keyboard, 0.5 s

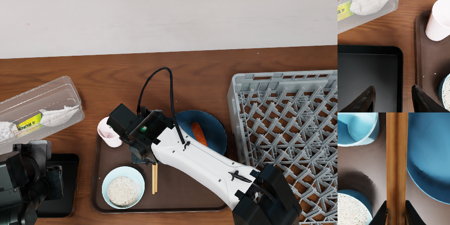R -51 748 306, 0 96 29, 100 -1 2, 13. L -297 699 239, -4 76 65, 100 0 6, 34. Camera 879, -2 87 50, 100 2 0

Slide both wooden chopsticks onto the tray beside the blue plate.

R> a6 f14 s1 i1 e1 x5
